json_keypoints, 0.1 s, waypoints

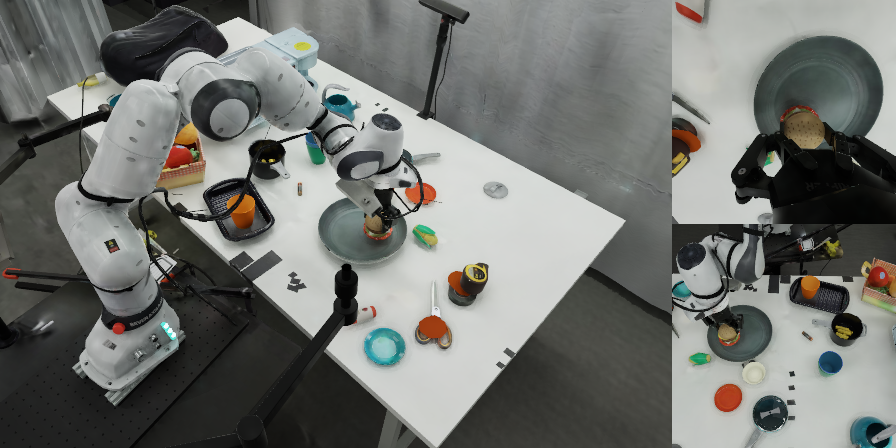R 581 -258 70, 2 2 -100, 27 96 3, 66. Camera -273 -717 1110, 56 39 -74, 57 -82 0
{"arm": {"points": [579.3, -261.4, 189.9, 569.7, -299.7, 68.8, 592.6, -217.0, 71.2]}}

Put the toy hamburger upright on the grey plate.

{"arm": {"points": [586.3, -258.8, 187.9, 579.6, -280.6, 67.9, 592.4, -236.7, 67.9]}}
